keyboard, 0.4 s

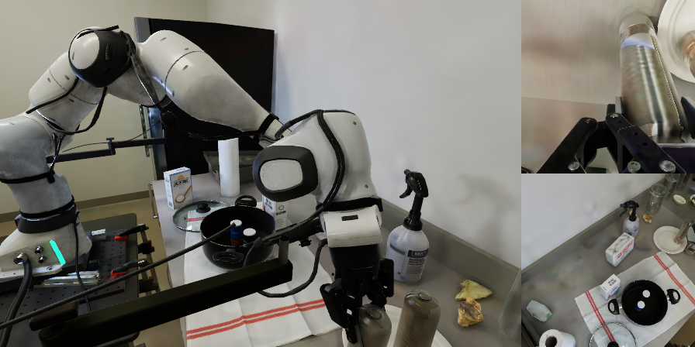R 167 377 295, 19 94 -30, 86 -1 52, 54. Camera 564, 0 36 93, 100 0 0

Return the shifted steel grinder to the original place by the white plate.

> d1 r6 w1 x40
